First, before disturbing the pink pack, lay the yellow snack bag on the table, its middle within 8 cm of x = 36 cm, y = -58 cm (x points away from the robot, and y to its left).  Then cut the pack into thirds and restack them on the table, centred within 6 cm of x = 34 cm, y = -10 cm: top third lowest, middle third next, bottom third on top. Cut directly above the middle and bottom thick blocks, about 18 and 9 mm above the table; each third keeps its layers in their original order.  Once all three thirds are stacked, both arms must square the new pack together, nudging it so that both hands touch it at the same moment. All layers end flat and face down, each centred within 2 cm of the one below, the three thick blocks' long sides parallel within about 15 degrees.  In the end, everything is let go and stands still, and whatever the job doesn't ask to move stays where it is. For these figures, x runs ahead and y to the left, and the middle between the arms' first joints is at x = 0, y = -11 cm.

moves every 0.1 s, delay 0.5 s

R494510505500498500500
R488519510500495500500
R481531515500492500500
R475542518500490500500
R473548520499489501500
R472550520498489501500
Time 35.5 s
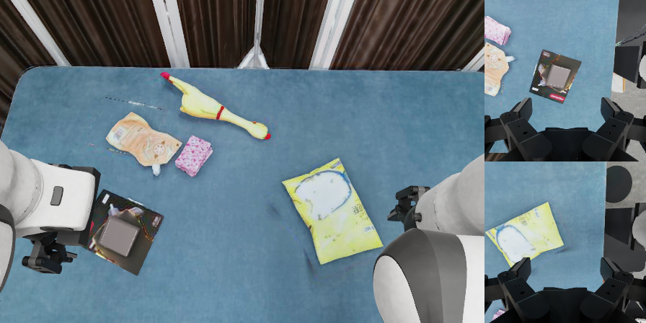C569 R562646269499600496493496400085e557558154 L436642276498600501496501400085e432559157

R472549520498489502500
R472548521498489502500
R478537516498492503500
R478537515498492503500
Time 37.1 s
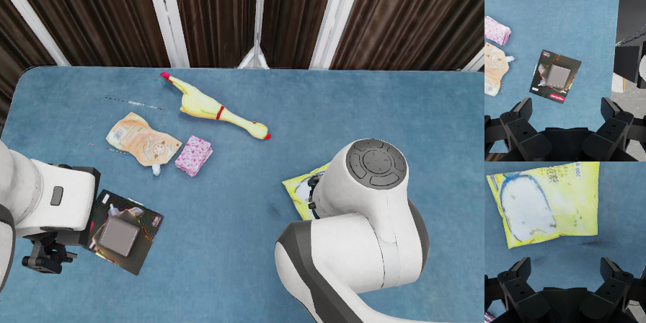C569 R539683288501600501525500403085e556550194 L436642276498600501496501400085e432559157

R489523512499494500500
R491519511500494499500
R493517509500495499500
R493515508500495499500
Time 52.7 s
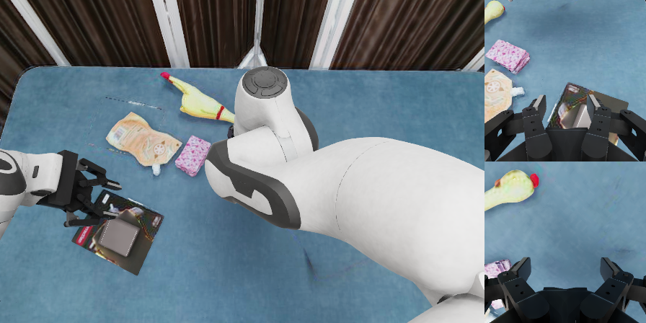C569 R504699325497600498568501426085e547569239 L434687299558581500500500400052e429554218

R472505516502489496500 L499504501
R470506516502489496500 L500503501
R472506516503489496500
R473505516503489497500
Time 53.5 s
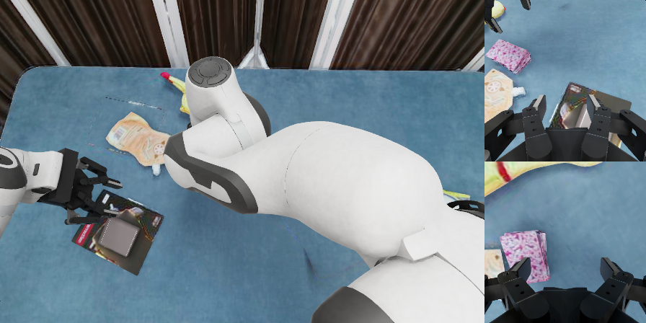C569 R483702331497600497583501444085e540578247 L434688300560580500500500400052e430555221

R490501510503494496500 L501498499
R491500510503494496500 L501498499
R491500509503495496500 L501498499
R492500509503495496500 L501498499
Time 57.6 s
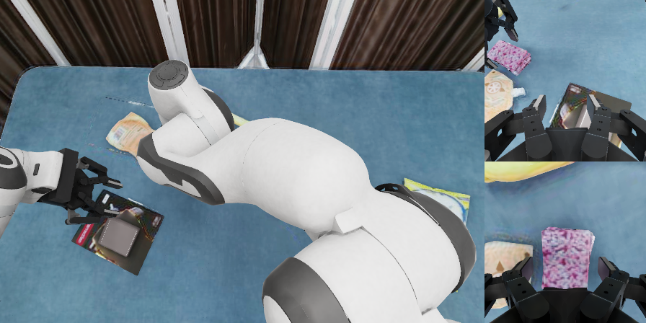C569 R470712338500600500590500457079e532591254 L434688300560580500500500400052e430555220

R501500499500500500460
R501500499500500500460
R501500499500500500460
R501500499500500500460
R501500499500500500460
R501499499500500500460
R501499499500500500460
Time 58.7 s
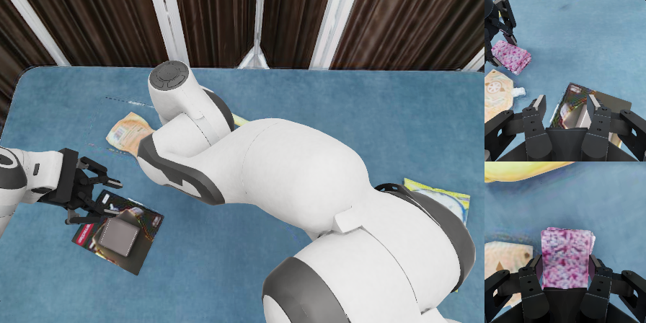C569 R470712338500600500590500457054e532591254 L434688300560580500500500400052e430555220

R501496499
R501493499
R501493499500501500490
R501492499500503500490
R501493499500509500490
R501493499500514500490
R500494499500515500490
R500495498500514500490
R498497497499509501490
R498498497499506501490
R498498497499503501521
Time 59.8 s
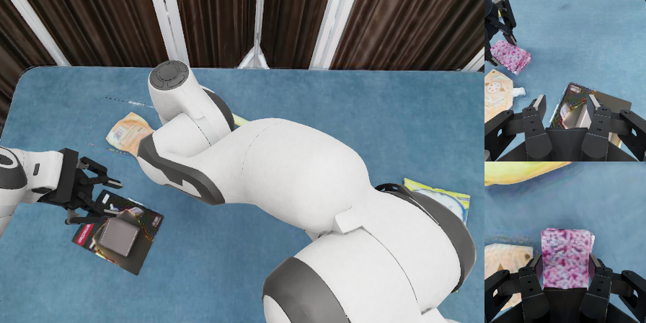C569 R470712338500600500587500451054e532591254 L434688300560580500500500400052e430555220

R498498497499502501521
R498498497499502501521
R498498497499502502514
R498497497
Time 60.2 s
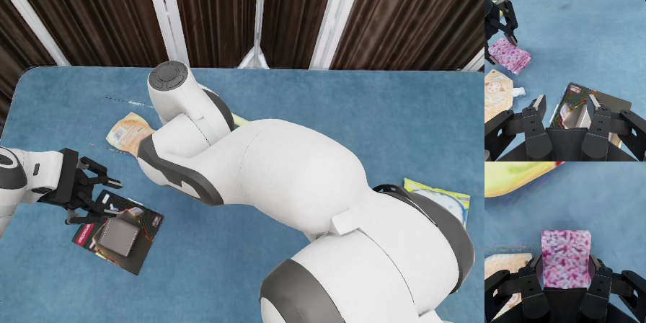C569 R471712338501600501582499443054e531591254 L434688300560580500500500400052e430555220

R497497497
R498496497
R499496498
R500497499
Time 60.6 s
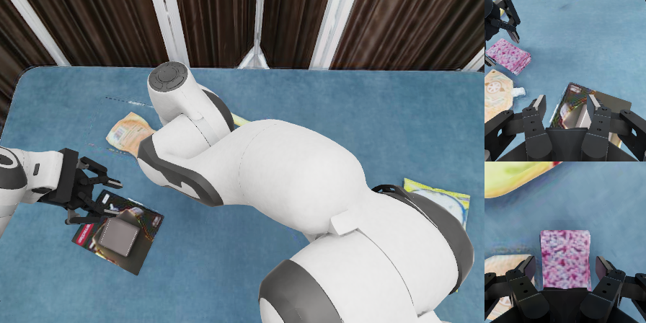C569 R471712338501600501581499442075e531591254 L434688300560580500500500400052e430555220

hold
hold
hold
R500504500
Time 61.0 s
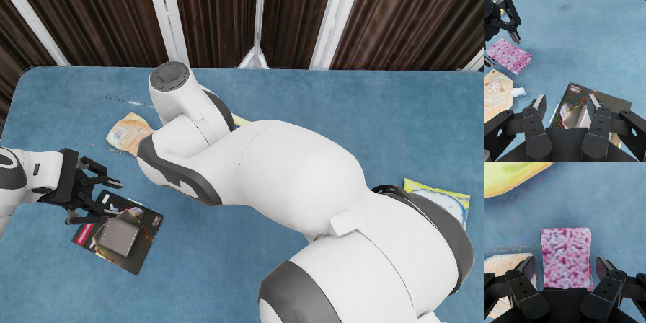C569 R470712338500600500580500440075e531591254 L434688300560580500500500400052e430555220

R500506500
R500507500
R499507501
R498507502
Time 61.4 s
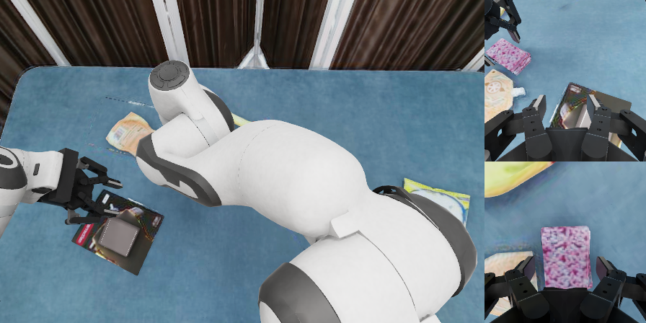C569 R470711337500600500580500440075e531590253 L434688300560580500500500400052e430555220

R498507503
R497506503
R497506503
R497505504
R497505504
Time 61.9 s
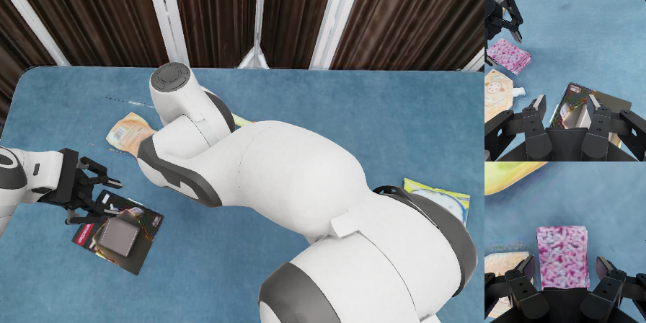C569 R471712337500600500580500440075e531590253 L434688300560580500500500400052e430555220

R497505504
R497505503
R497504503
R498503503
R498501503
R498499503
R499499503
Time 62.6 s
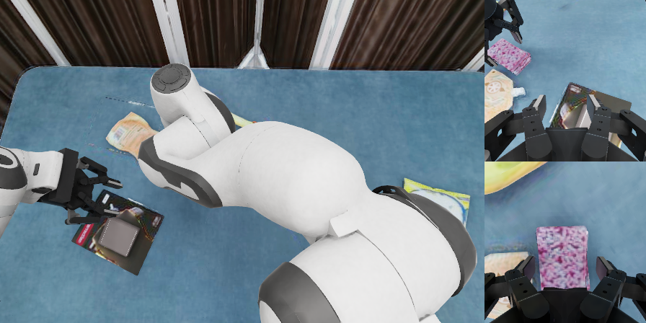C569 R471713337500600500581500441075e531590253 L434688300560580500500500400052e430555220

hold
hold
hold
hold
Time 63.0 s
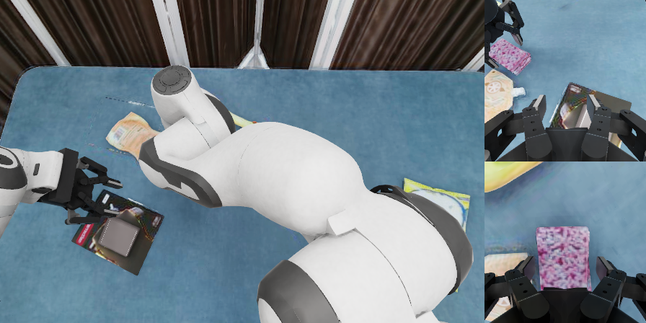C569 R470714337499600500581500441075e531591254 L434688300560580500500500400052e430555220

hold
hold
hold
hold
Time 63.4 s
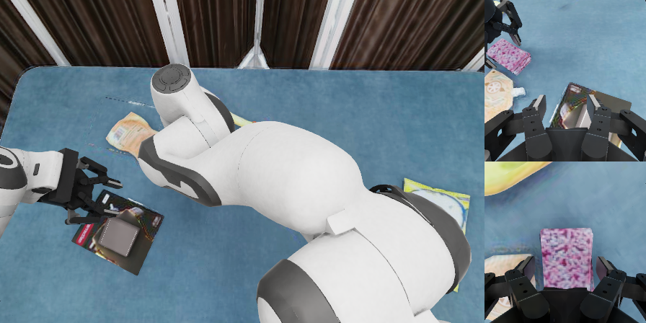C569 R470714338499600500581501441075e531591254 L434688300560580500500500400052e430555220

hold
hold
hold
hold
R500498500
R500498500
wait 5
R500499499500500499460
R500499499500500499460
R500499499500500500460
R500499500500500500460
R500502500500500500460
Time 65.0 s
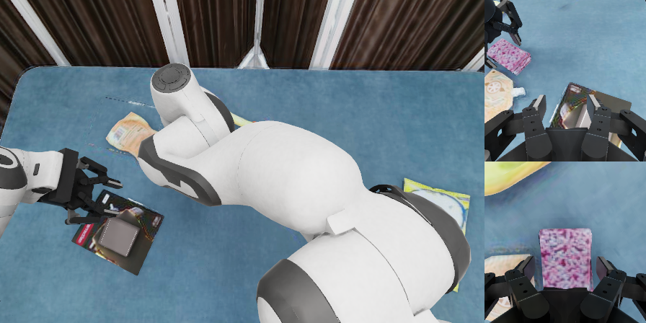C569 R470714338500600500581500441075e531592254 L434688300560580500500500400052e430555220

R500502500500500500460
R500502500500500500460
hold
hold
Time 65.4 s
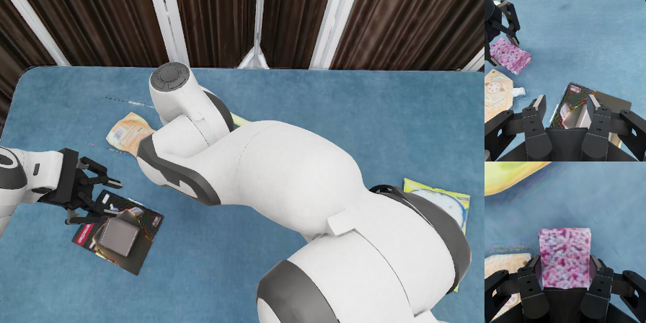C569 R470713338500600500581500441056e531591254 L434688300560580500500500400052e430555220

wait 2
R500490499
R501480498
R506476485500496500490
R511473472500491500490
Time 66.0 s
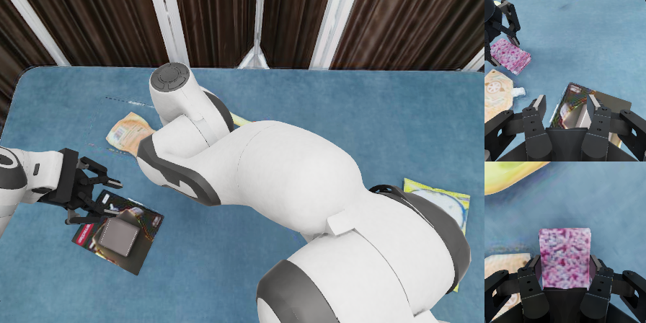C569 R470713337500600499581500441056e531591254 L434688300560580500500500400052e430555220

R517478457500488500490
R522483447500487500490
R523487451500488500490
R525490450501488500490
R525491451501487500490
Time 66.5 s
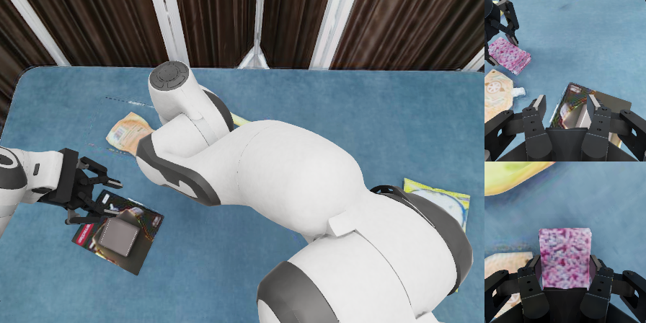C569 R470711337500600500582500443056e531589252 L434688300560580500500500400052e430555220

R523492457502488500490
R524492455502488500490
R524491453502487501490
R522491458502488501490
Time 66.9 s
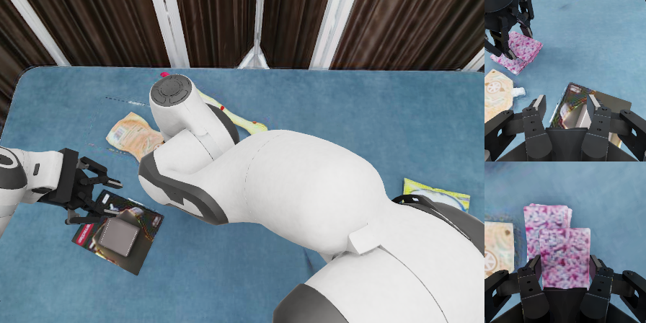C569 R474708324500600498589499454056e534581247 L434688300560580500500500400052e430555220

R524490455502488500490
R525490454503487500490
R522491459503488500490
R523491456503488500490
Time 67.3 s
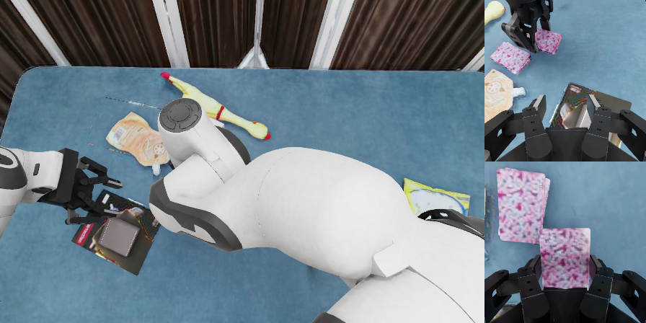C569 R478709312500600498594499465056e537574242 L434688300560580500500500400052e430555220

R524491454503487500490
R523491459503488500490
R524492457503487500490
R524493459502487500490
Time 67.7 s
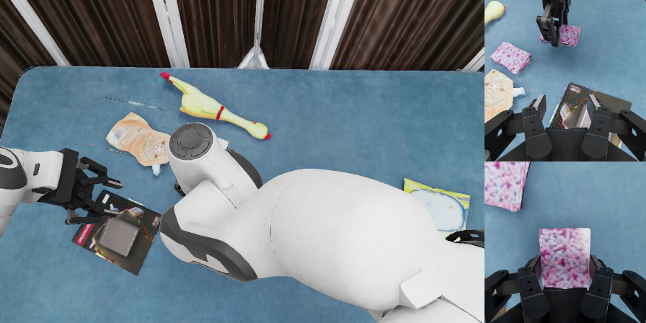C569 R482708300500600498597500476056e540568237 L434688300560580500500500400052e430555220

R522494465502488500490
R519500472502492500490
R516505478503495500490
R512506485503496500490
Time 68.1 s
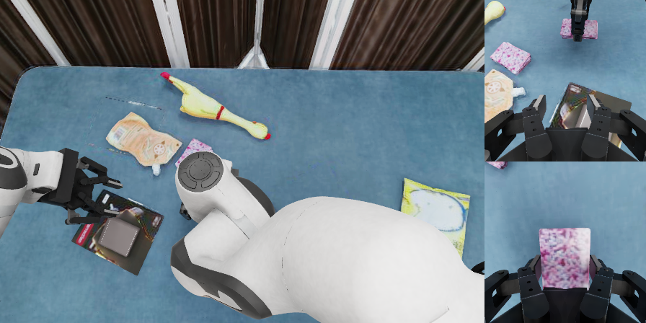C569 R486708289500600498599500488056e542564231 L434688300560580500500500400052e430555220

R510509491502498500490
R508509496
R506510499
R504511499
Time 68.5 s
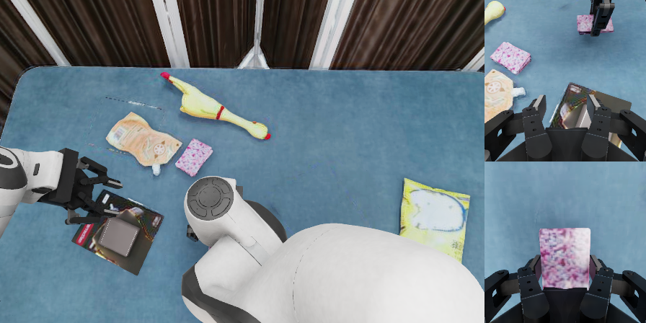C569 R490709280500600498600500497056e543561226 L434688300560580500500500400052e430555220

R501513498
R500514497
R500514497
R499513498
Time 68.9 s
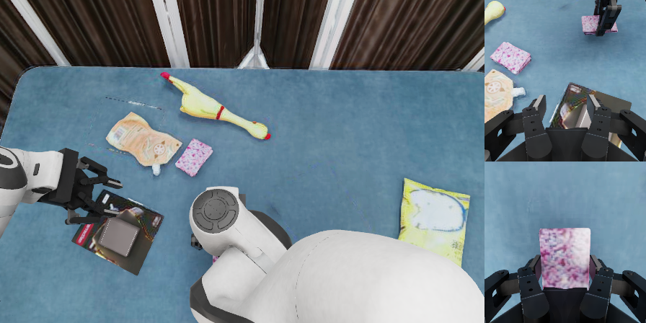C569 R492711278501600498600499500056e543561227 L434688300560580500500500400052e430555220

R499510499
R499507500
R499505501
R499503501
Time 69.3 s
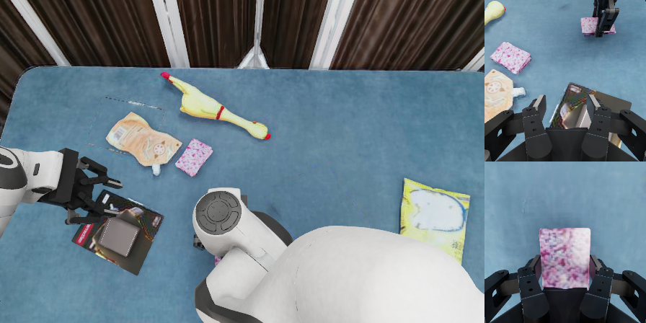C569 R493714278501600498600499501056e543562228 L434688300560580500500500400052e430555220

R499503501
R499502500
hold
hold
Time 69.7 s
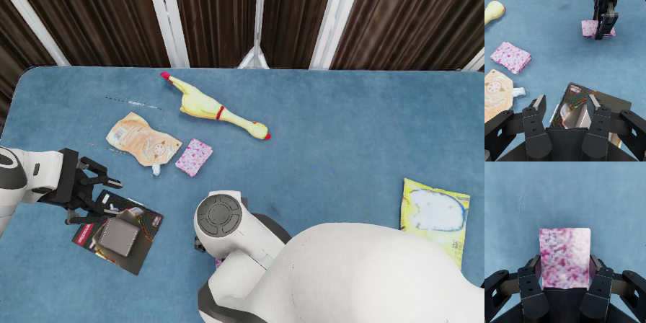C569 R493716277501600499600499500056e542563230 L434688300560580500500500400052e430555220

hold
hold
hold
R500499500501499500529
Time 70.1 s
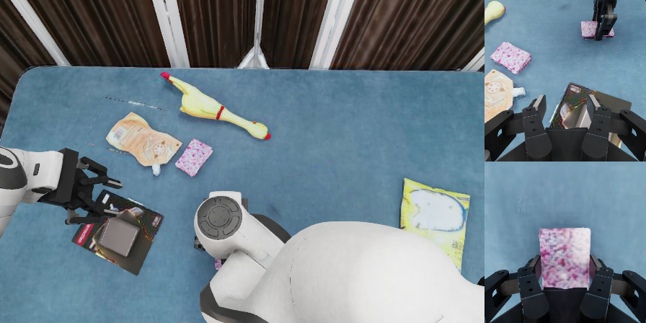C569 R493717277500600499600500499056e542563230 L434688300560580500500500400052e430555220

R500499500501499500529
R500499500500500500529
R501500499500500500522
R501500499500500500509
hold
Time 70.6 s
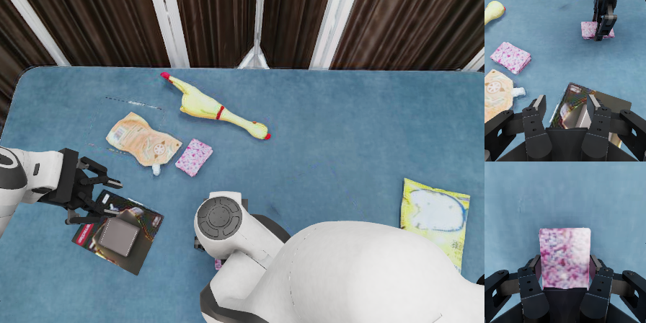C569 R493717277500600500600500499056e542564231 L434688300560580500500500400052e430555220

hold
hold
hold
hold
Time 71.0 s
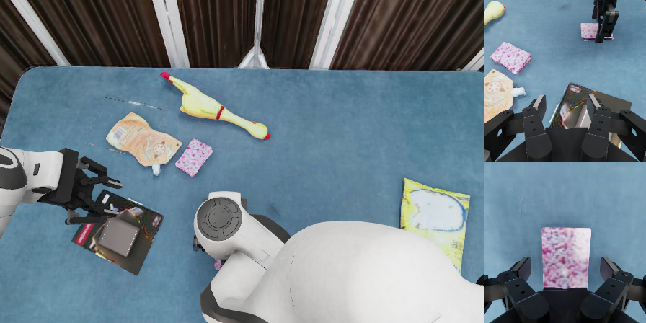C569 R493717278500600500600500500085e542563230 L434688300560580500500500400052e430555220

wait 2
R500486500
R500472501
R495467514500503500500
R492465526500506500500
R491469534499507499500
R487478540498508499500
R484487543497509500500
R481495545497510500500
R484502535496509500500
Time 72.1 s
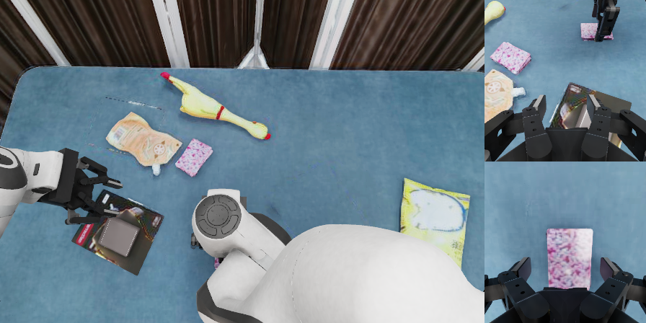C569 R491712280499600501600501496085e543562229 L434688300560580500500500400052e430555220

R482506536496509500500
R480507538496510500500
R478505543496511500500
R480503535497509500500
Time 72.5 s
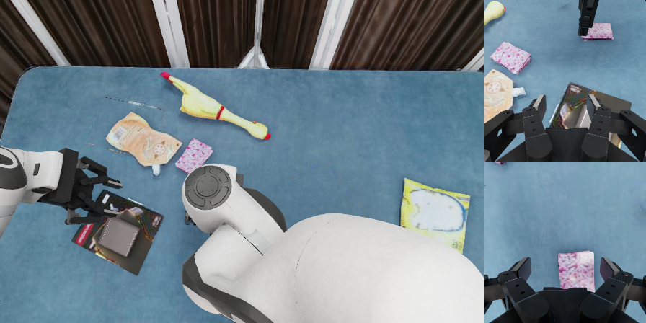C569 R488705292500600504599500488085e543562229 L434688300560580500500500400052e430555220

R480502537497509500500
R479502539497509500500
R478501544497510500500
R480501536497509500500
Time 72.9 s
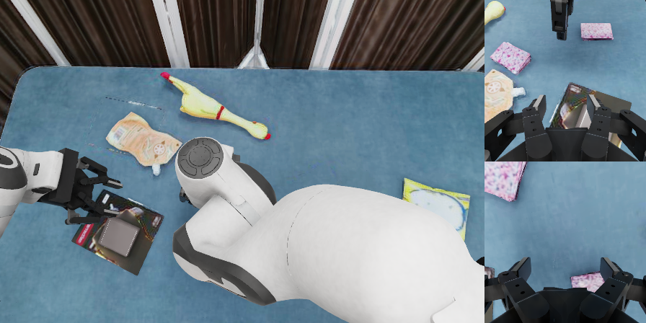C569 R484706303500600503598501479085e542566235 L434688300560580500500500400052e430555220

R480502537496509501500
R480502535496509501500
R481501534496509501500
R481500531496508501500
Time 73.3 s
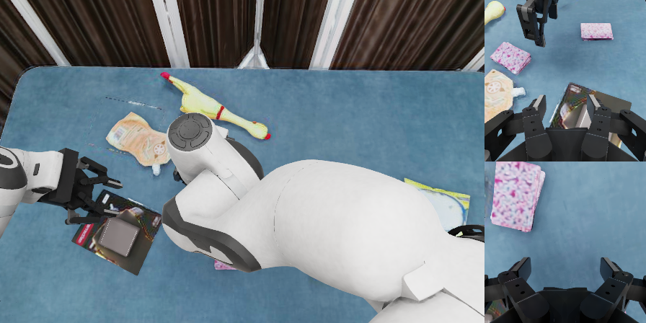C569 R480706314500600503596501471085e539572241 L434688300560580500500500400052e430555220

R483500524496507501500
R485500520497506501500
R487499516497505501500
R488498513496504501500
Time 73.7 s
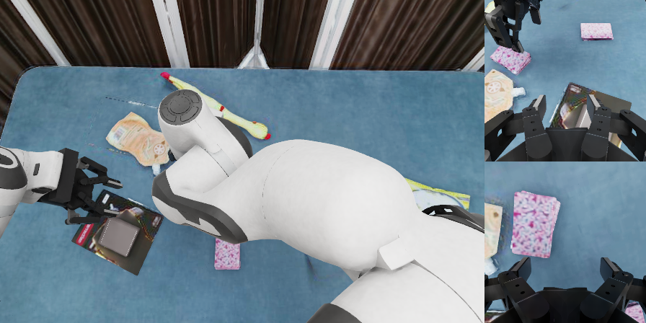C569 R477706324501600503593500464085e537578246 L434688300560580500500500400052e430555220

R489497511496504501500
R490497511496504501500
R490497511497504501500
R490498510497504501500
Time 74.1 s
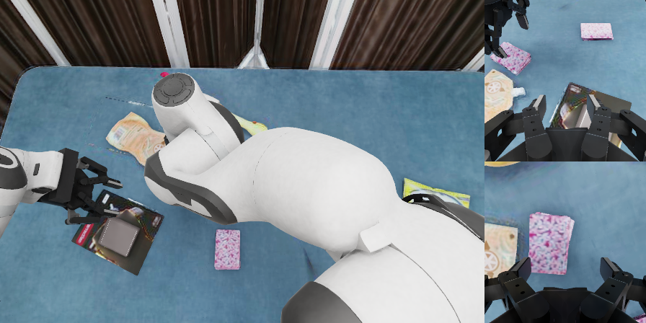C569 R474707331501600503591501459085e535582249 L434688300560580500500500400052e430555220

R491498508496504501500
R492498505496503501500
R493497503496502502500
R494497501497502502500
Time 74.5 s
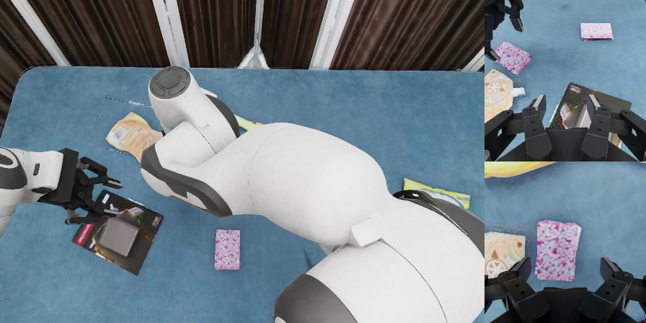C569 R472707334501600503590500457085e534585251 L434688300560580500500500400052e430555220

R495496500497502502500
R495496500497502502500
R496496500497501501500
R496497501
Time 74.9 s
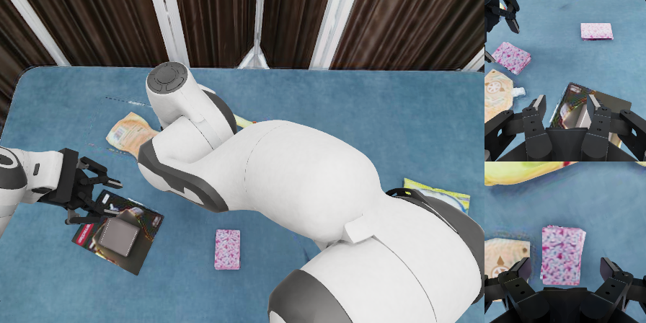C569 R472707336501600503589500455085e533586252 L434688300560580500500500400052e430555220

R497499501
R498501500
R500502500
hold
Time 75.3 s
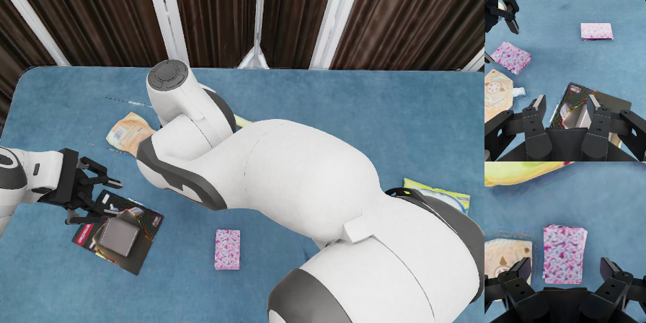C569 R471707336500600501588500453085e533587252 L434688300560580500500500400052e430555220

hold
hold
hold
hold
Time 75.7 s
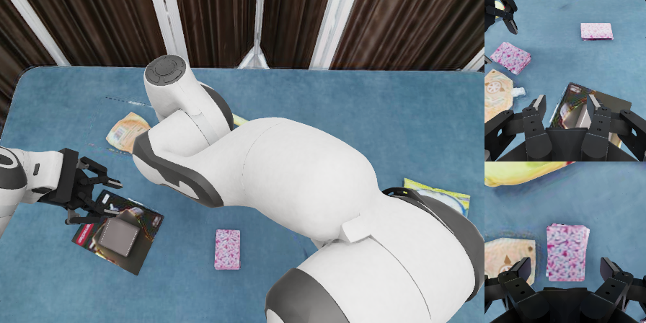C569 R470706336500600500588500453085e532587252 L434688300560580500500500400052e430555220

hold
hold
hold
hold
